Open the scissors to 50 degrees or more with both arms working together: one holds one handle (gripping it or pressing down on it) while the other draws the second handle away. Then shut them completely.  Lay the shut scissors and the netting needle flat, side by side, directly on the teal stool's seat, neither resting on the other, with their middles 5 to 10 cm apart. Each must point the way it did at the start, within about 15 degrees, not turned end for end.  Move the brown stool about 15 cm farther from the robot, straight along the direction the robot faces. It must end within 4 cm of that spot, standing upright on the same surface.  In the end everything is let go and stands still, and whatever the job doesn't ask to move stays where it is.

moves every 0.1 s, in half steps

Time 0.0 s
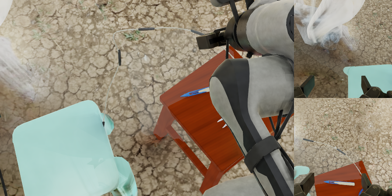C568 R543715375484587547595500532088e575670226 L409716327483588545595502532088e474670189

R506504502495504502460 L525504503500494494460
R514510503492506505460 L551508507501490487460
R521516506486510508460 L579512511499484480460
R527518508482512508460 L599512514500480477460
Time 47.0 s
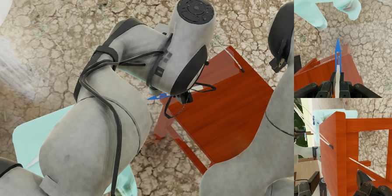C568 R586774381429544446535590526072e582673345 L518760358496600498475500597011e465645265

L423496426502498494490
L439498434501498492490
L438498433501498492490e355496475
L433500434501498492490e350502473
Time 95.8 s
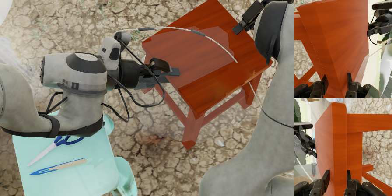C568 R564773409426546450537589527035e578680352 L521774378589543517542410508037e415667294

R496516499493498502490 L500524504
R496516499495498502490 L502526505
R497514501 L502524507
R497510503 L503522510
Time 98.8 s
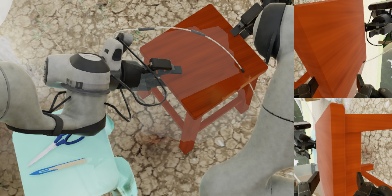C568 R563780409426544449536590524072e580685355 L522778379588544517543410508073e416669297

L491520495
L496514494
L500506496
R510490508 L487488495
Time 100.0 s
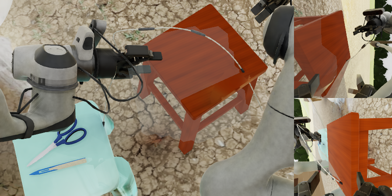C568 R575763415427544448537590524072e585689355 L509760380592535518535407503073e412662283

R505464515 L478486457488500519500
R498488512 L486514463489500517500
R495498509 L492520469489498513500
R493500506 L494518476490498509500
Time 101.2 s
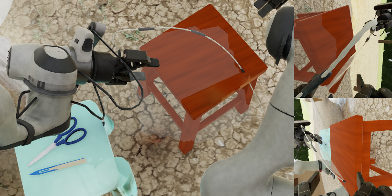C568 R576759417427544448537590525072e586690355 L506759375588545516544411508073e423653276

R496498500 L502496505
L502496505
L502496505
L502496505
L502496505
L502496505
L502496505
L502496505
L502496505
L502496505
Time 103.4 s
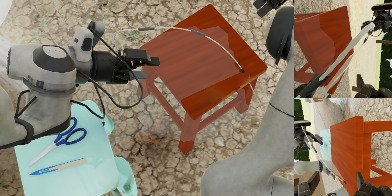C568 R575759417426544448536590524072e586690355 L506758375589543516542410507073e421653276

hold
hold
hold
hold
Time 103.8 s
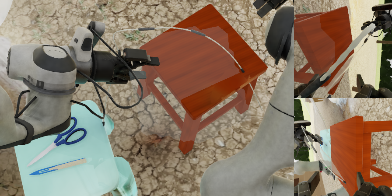C568 R575759417426544448536590524072e586690355 L506758375589543517542410507073e421653276

hold
hold
hold
hold
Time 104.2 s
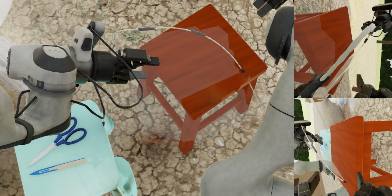C568 R575758417426544449536590524072e586690355 L506758375589543517542410507073e421653276

done
